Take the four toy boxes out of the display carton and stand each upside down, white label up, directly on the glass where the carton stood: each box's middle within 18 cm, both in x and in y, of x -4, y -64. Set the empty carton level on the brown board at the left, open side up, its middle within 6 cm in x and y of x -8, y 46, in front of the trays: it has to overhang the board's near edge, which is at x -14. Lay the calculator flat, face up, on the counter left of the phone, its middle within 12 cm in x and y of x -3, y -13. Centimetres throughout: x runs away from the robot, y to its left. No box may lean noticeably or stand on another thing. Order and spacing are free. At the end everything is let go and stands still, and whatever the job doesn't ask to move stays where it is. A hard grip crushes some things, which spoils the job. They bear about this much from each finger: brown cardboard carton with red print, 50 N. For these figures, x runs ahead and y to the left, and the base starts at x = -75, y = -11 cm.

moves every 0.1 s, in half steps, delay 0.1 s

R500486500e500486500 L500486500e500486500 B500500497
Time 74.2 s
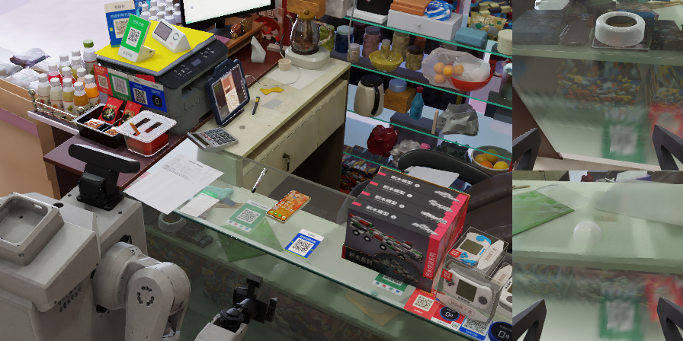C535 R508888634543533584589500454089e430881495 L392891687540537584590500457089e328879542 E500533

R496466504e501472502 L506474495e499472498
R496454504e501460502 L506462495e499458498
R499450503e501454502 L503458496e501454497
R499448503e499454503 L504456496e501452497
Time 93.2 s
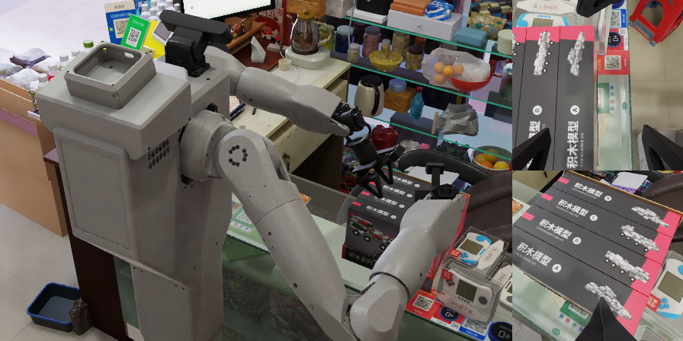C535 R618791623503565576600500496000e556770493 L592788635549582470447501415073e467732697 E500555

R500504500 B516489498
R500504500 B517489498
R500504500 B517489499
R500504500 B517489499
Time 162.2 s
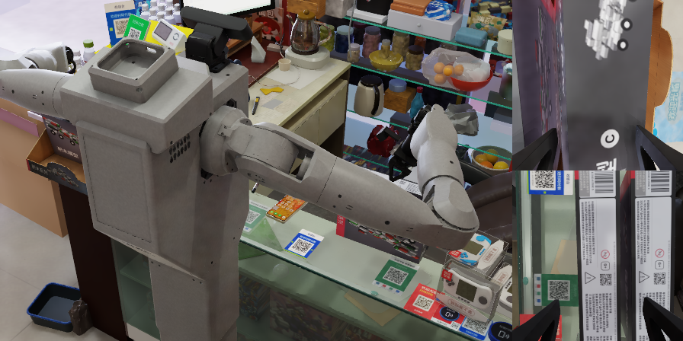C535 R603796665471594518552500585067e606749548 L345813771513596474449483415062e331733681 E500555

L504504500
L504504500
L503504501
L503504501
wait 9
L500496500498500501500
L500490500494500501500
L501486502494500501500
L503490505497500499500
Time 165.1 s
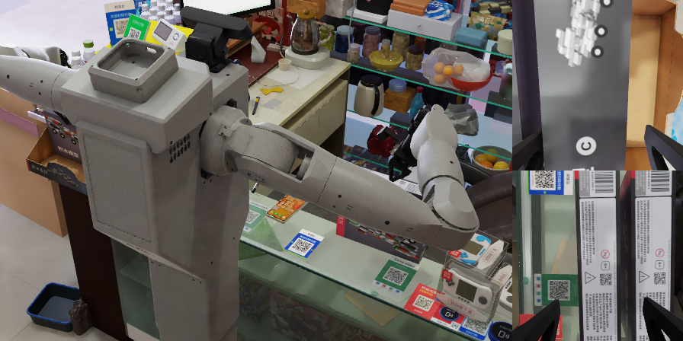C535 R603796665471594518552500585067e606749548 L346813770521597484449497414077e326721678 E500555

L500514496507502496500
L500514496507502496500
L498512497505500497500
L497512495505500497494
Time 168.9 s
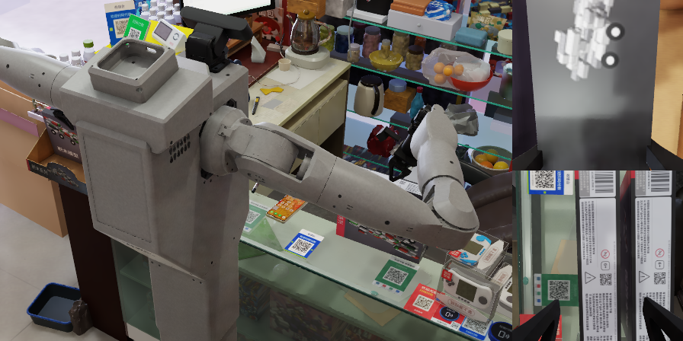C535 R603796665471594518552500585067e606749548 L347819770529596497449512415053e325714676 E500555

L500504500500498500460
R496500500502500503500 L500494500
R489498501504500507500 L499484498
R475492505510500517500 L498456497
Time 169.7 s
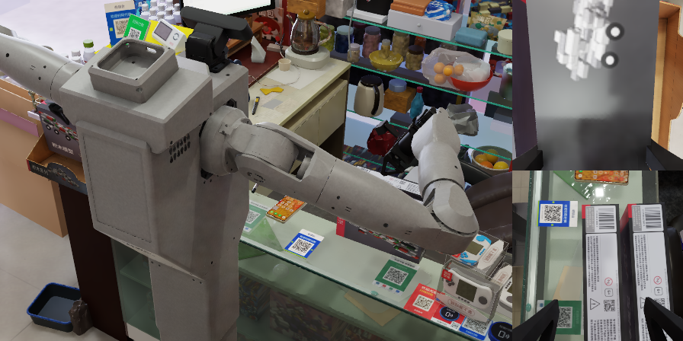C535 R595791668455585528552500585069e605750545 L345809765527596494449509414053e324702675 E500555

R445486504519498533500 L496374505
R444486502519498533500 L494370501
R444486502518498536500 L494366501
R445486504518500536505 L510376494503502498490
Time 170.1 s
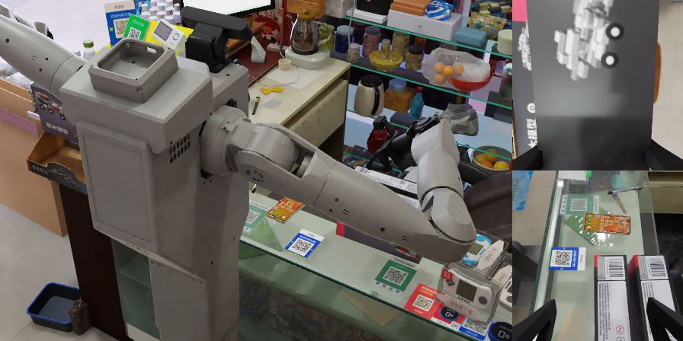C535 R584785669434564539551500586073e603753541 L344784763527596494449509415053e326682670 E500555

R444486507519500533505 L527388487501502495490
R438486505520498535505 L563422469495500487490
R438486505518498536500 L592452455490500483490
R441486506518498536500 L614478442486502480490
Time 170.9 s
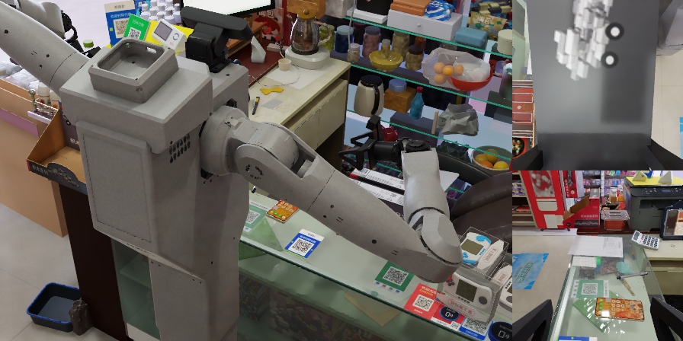C535 R564776672415519549550501586079e596765538 L375768745544587478448505415053e328670664 E500555

R441480506521498537506e455570505 L634490444483502470490
R440480509521498537506 L637492450480502465490
R439478507521500537500 L641494449478502462490e484568521
R446480506519500533500 L642494451478500462490
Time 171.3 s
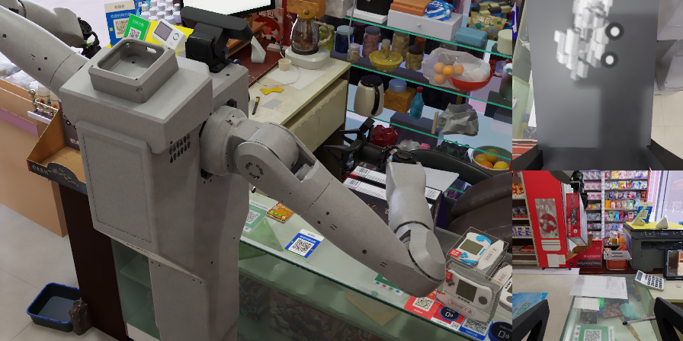C535 R552771674414487549550501587086e587777539 L403767733562571466449503414053e326676667 E500555

R455484505517500530500 L643494453478500462490
R469488506512500521500 L645490452479500459490
R479492503508500514500 L643492453478500457490
R489498501504500507500 L632496453478500462490
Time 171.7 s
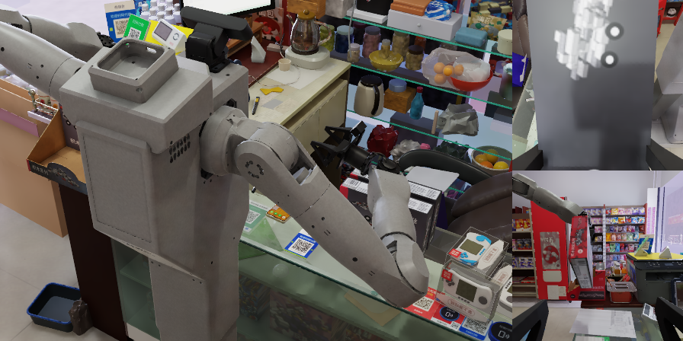C535 R546768675417472548550501587086e581785541 L426766725575552459450504413053e324690671 E500555

L592496468484500472490
L587494471485500474490
L564492480489500481490
L578486479487498477490
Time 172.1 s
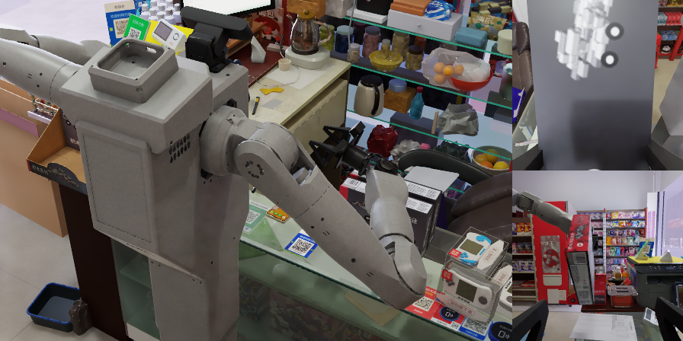C535 R545768675417470547549501587086e580786541 L444767718582535454450502413054e325707676 E500555

L571490476488500479490
L579488473486500476490
L572488477487500477490
L577486477488500475490
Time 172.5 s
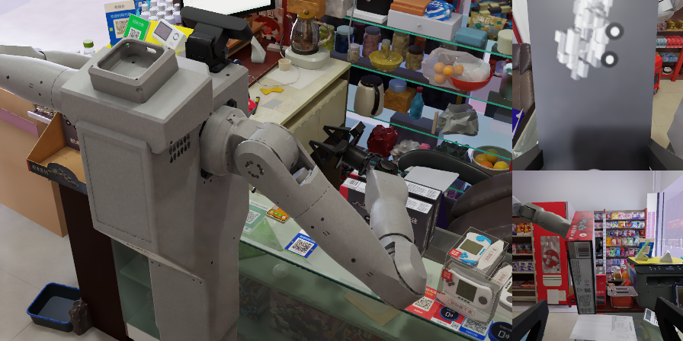C535 R545768675417470547550501587086e580786541 L456767714585521452451501413054e327722679 E500555

L574482476489500476490
L578482476488500475490
L571482476489500476490
L576484475488500475490
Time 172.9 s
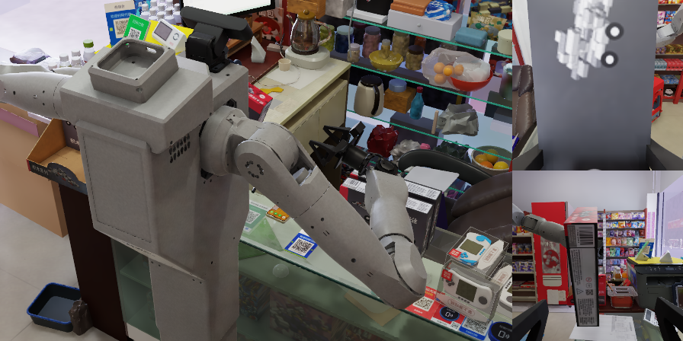C535 R545768675417470547550501587086e580786541 L470766709587507451451501413054e332740680 E500555

L569486477490500478490e546600499
L574484476489500476490e554606497
L569484479487500477490
L571488476484500477490
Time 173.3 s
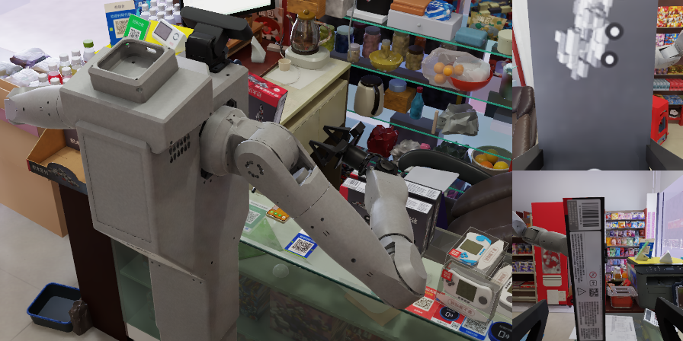C535 R545768675417469547550501587086e580786541 L484766704587490451451500413053e341758680 E500555

L553486484490500483490
L558480485491498480490
L544482489495500482490
L550484490492500482490
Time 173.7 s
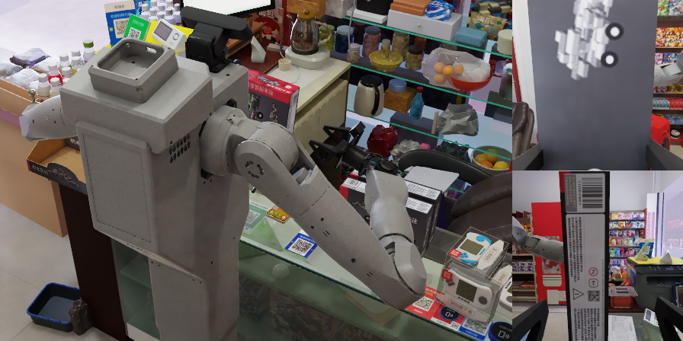C535 R545768675417469548550501587086e580786541 L493766700585481452451499413053e349770679 E500555

L554484485491500480490
L544484489493498483490
L532482491495500487490
L513484499498500492490e520524495
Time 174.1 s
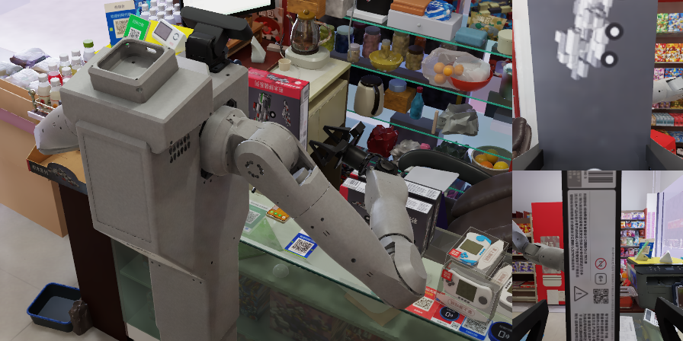C535 R545768675417469548550501587086e580786541 L503766697583470453450499413053e357779678 E500555

L506484506499498494490e511514496
L501486506
L501490502
L501490502
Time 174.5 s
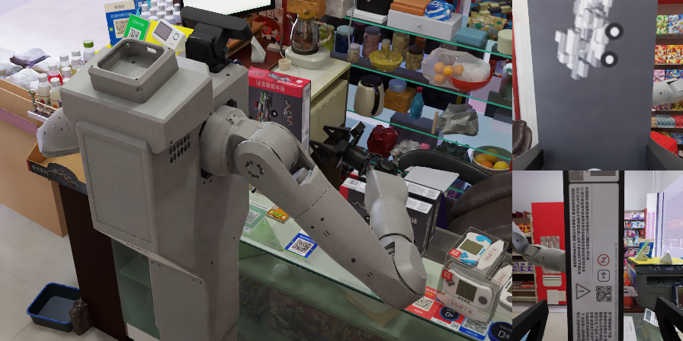C535 R545768675417469548550501587086e580786541 L503765697583470453451500413053e359781678 E500555

L501488502
L501492502
L501494502
L500496500
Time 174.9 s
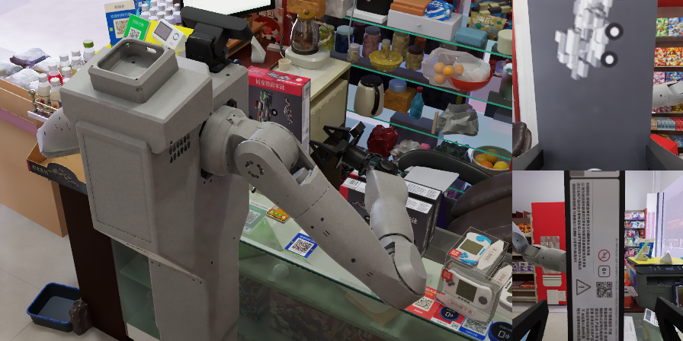C535 R545768675417469548550501587086e580786541 L503764698583469453451499413053e359781678 E500555

hold
hold
hold
hold
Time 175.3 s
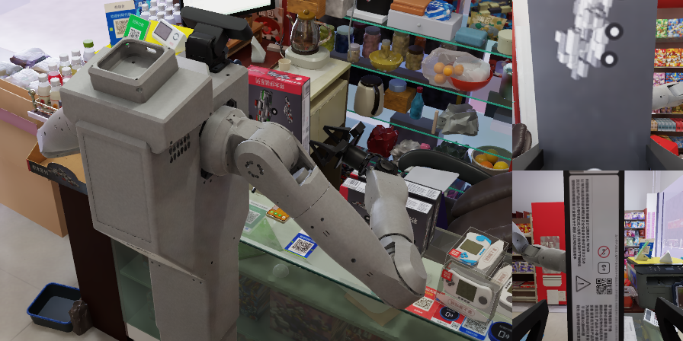C535 R545768675417469548550501587086e580786541 L503764697583468453451500413053e359781678 E500555

hold
R489498501
R478494506
R460488514
R446484519
R439482523500498500495
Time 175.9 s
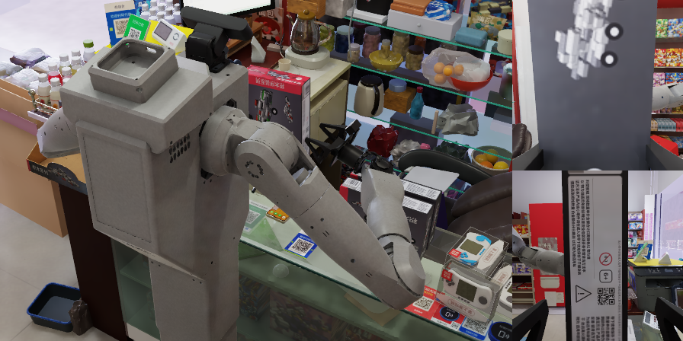C535 R539766677418469549551502586086e579788543 L503763698583468453451500413053e359781678 E500555

R442476528502498499495
R457482522502498499495
R470486517
R486496508501498497460
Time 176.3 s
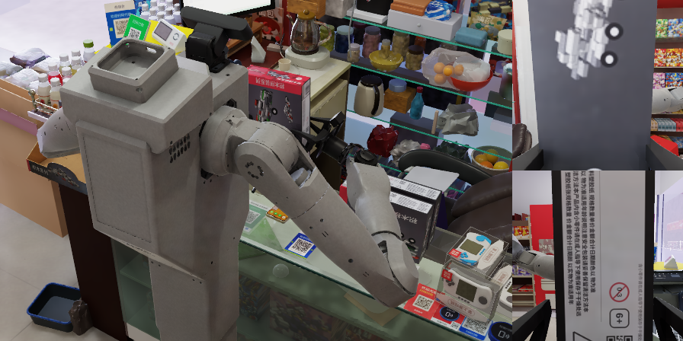C535 R531762681418468548550501587081e577791547 L503763698583468453451500413053e359781678 E500555

R495502503499500498460
R500502500499500498460e494508501
R499502498499500498460
R497502499499498498460
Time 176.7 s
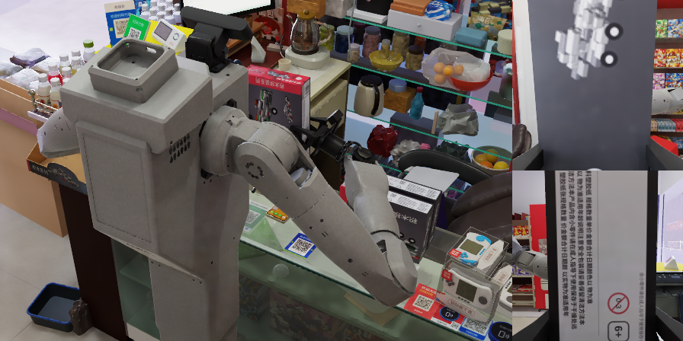C535 R530762682418469548550501587059e576791548 L503763697582468453451500413053e359781678 E500555

R497504499500498500460 L500504500
L500504500501500502527
L500504500501500502527
R499504498 L500504500500500500525
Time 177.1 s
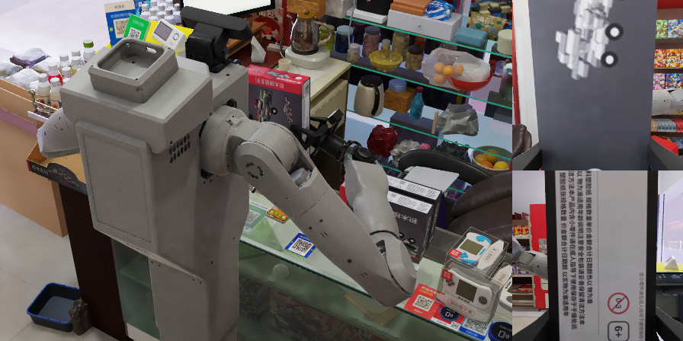C535 R530763682417471548549501587059e576792548 L503762698582467453451500413073e359781678 E500555

R503496501 L502510499501500502506
R502492499 L502516499
R503492501 L500512500
R503496501 L500508500
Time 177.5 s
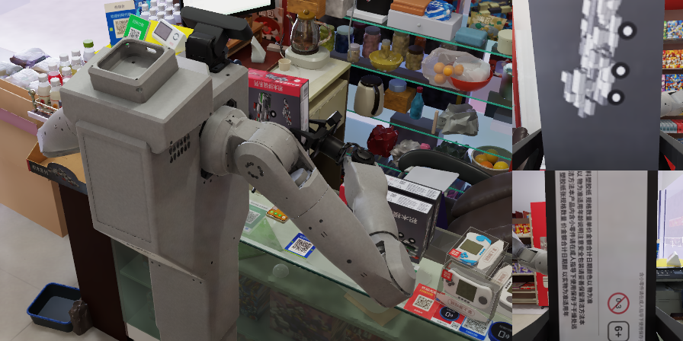C535 R529764682417470547549502587059e576792548 L503761698582467453451501413079e359781678 E500555

L488514507
L474518515
R507504496497500495490 L446528531500500504500
R516508491495500491490 L422534549502498508500
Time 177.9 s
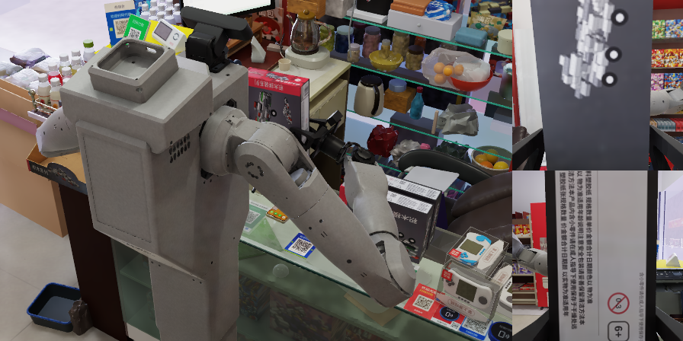C535 R530763682417470547549502587059e576791548 L500763699582468452450501413079e357779678 E500555

R537520481488500479490 L405536563510496517500
R533518486490502483490 L433528545510498517500
R543524478487502477490 L429524545515498522500
R524516486492500486490 L451516530511498515500e468468497
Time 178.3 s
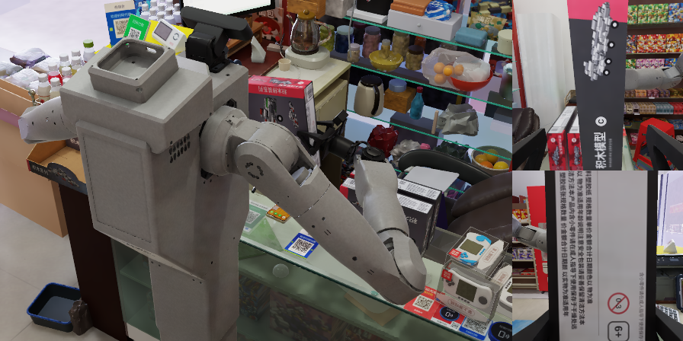C535 R536765680415480549550501587059e581786544 L486768709585478452452502413079e347768678 E500555

R541530474485500474490 L432520543514498520500e459450496
R537526481486500480490 L448520534510498517500
R560534468480500470490 L430528542514498524500
R544524477487502477490 L447520532510498517500
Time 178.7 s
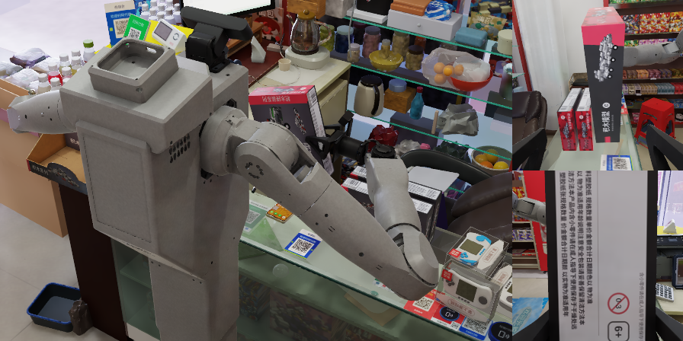C535 R542768676413495550550501587059e587778540 L475769716587491452452504412079e340759678 E500555

R559534471482502469490 L424524548514498524494
R577540461475502461490 L401524568521496532494
R590552451471500452490 L379530578526496538494
R600550452471502450490 L372528587528494541500
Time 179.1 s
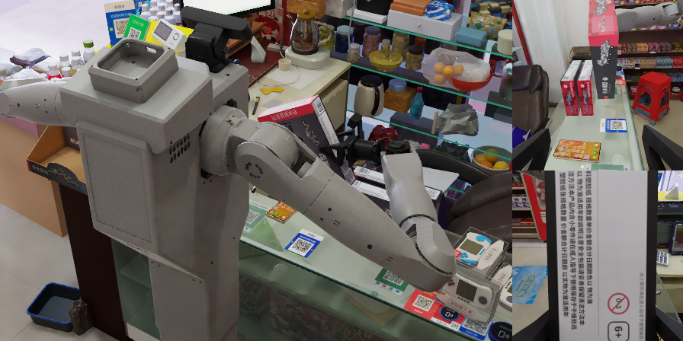C535 R555775668416524548550502587059e595764534 L457774727588515454453505412072e333744679 E500555

R595554457472504451490e531426473 L373528584527494540500
R586560458472504454490e520442479 L377528579526496538500e477422497
R573576458473502456490 L379528578524496537495e485436497
R569586459470502455490 L378534577524496537495
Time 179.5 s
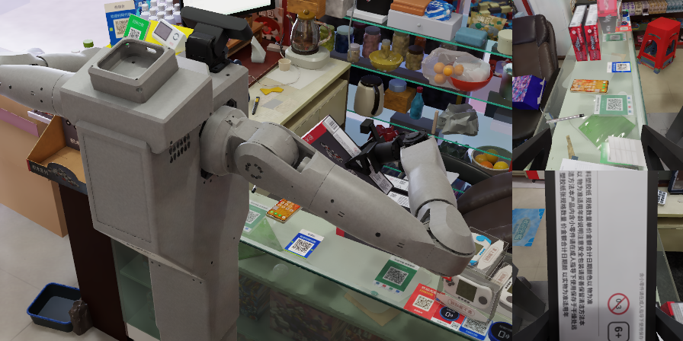C535 R570783661428554543551500586059e600751530 L437777742583541461454510412070e328727679 E500555

R566592462471502452490 L373540577523496540495
R565588468473502453490 L379528578524496537500
R563586473475502457490 L382524579525496536500
R561590470474504458490 L383524578525496536500
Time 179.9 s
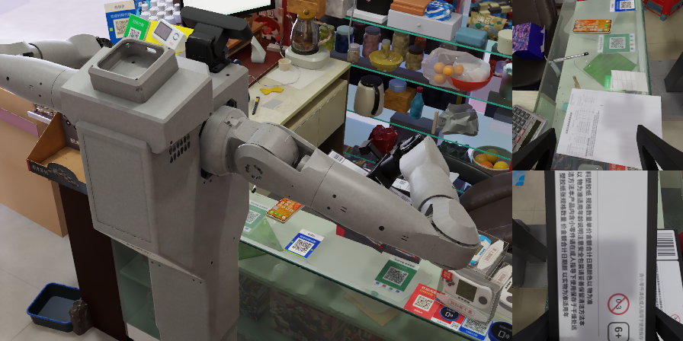C535 R581801654449581530551500586059e602747530 L413784757569567472453512413064e327719679 E500555

R551582476479504464490 L386526574523496533495
R539574484484502472490 L390524574522496531495
R527564491491502484490 L394530569519496529500
R516558496495502491490 L401534565517496525500
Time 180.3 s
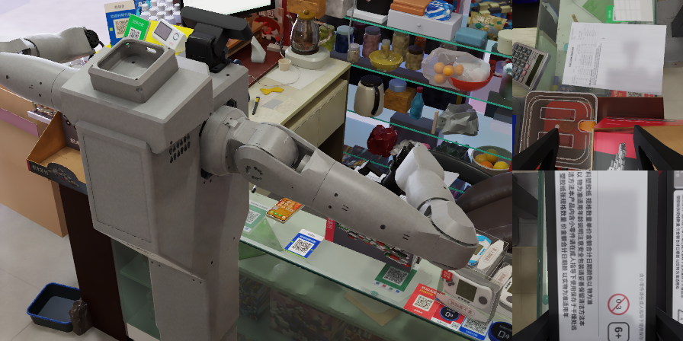C535 R589816649468593519551500586059e601750532 L390789771550585486451514414059e327718679 E500555

R511552496497502495490 L413546557513498518500
R510548494 L414552551512500516500
R508536493 L419554551511498515500
R509528495 L422554549510498513500e529582511
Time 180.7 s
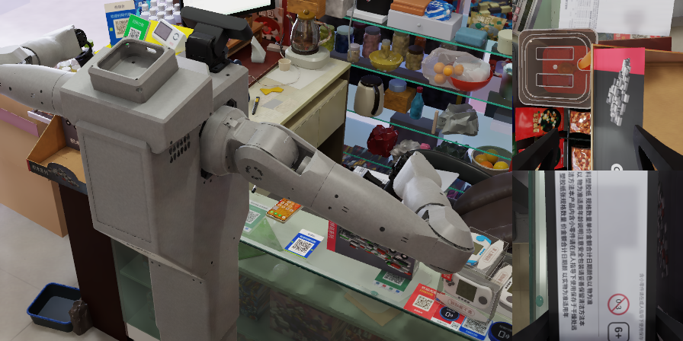C535 R590824649469593518551501586059e600754533 L370797783537593495450516415059e329728681 E500555

R508518493498502497514 L442548540508500509500e530572513
R509516492498502497510 L463552528505500504500
R509514492497502495509 L486540512
R509514492 L500522509
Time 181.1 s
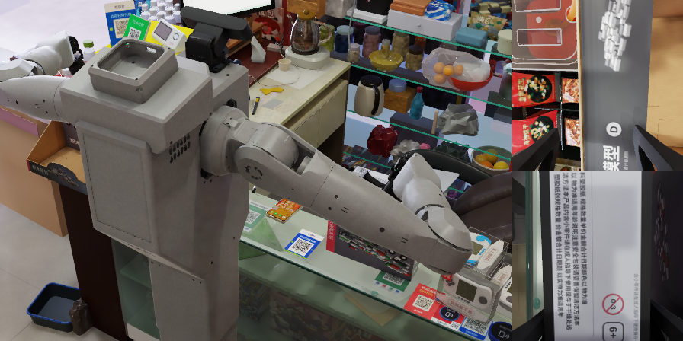C535 R590825650469593519551500586066e600754533 L359806790530595500449516416059e334739682 E500555

R511508491 L501514502
R510502490 L502504503
R511480491
R512462489
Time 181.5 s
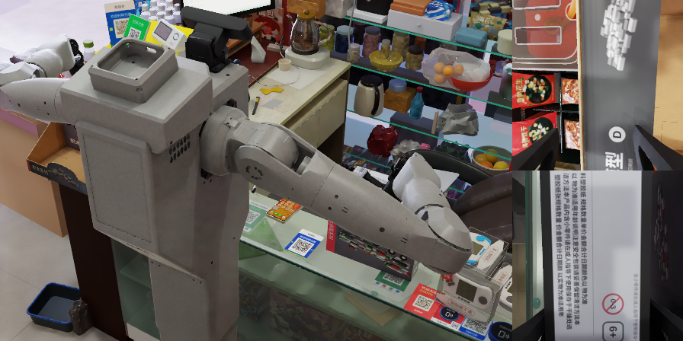C535 R589824650469593518551500586067e601753533 L359807790531595500449517416059e335742683 E500555

R517440490
R522428490
R522422490
R521424488
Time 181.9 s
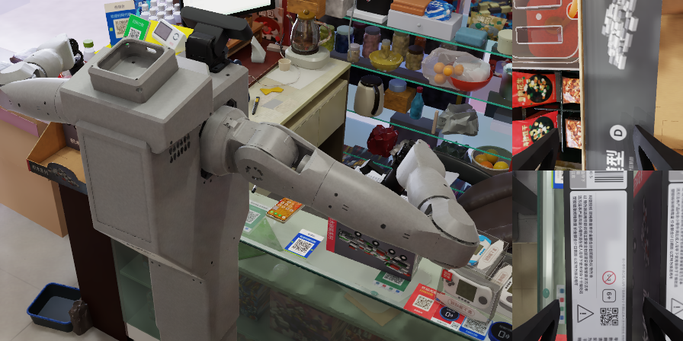C535 R591811649469593518551500586067e602747531 L359807791531595500449517416059e335742683 E500555

R519436489e507472489
R516448491e504480491
R512472493
R504496486
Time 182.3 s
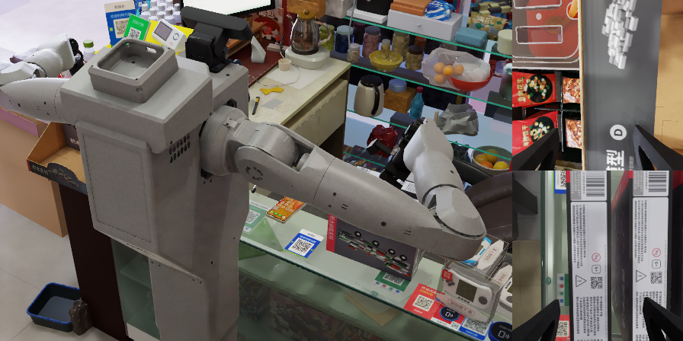C535 R594795649471594519551498586067e604741530 L359807791531595500449517416059e335742683 E500555

R504502491
R505506493
R506510494
R506510494
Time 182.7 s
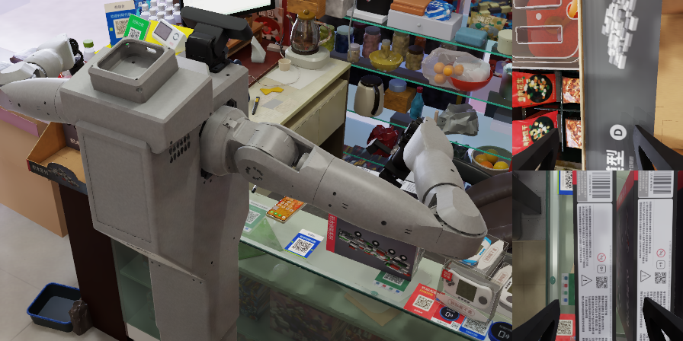C535 R593795648470594519551499586067e604740530 L359807791531595500449517416059e335742683 E500555

R506510494
R508510493
R504508495
R502506496
R502506499
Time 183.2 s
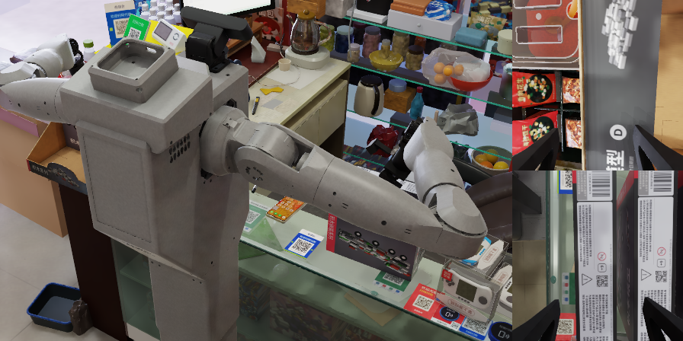C535 R594795648471594519552499586067e604740530 L359807791531595500449517416059e335742683 E500555

R502504499
hold
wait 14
L500510496500498500500
L501520493
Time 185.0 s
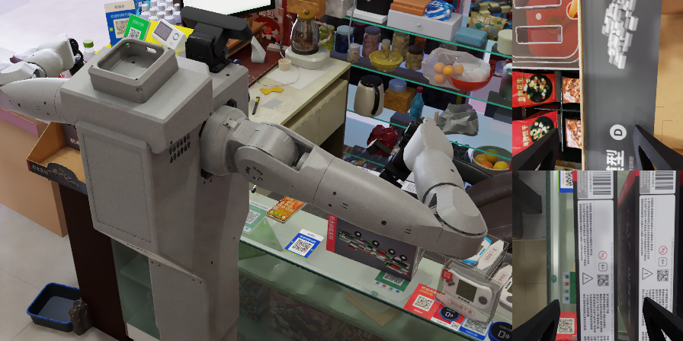C535 R594795648471594518552500586067e604740530 L359807791531595501449517416059e335742683 E500555

L500528491
L501530495
L501522495
L501518493
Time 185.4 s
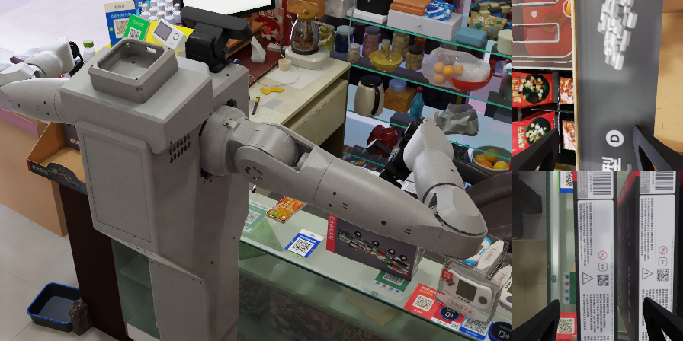C535 R594795648471594518552500586067e604740530 L359810790531595501449517415059e334742682 E500555

L494514485
L488514475
L481516467494500506500
L480518465491500508500
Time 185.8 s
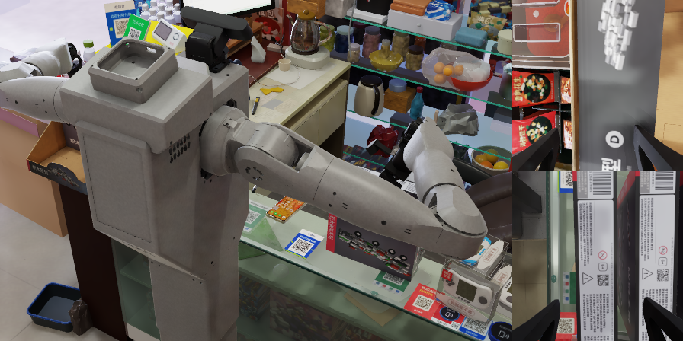C535 R594795648471594518552500586067e604740530 L357810788531595502450518415059e332739681 E500555

L487518473491500505500
L488520475484500509500
L489522476476500514500
L501520490484500509500
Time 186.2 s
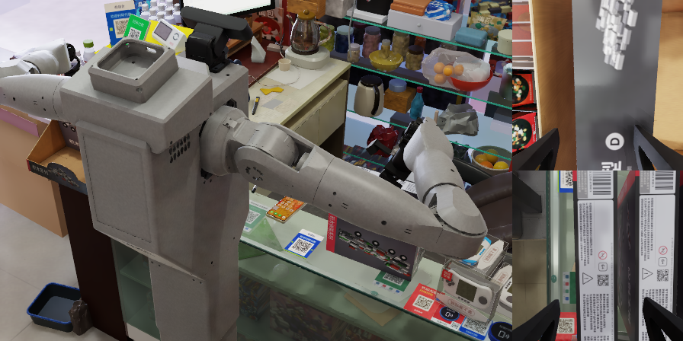C535 R594795648471594518552500586067e604740530 L355811783526596493449508415059e332738681 E500555

L508518502485498506500
L504520495479500512500
L505522497474500515500
L513518506477500513500e556534546
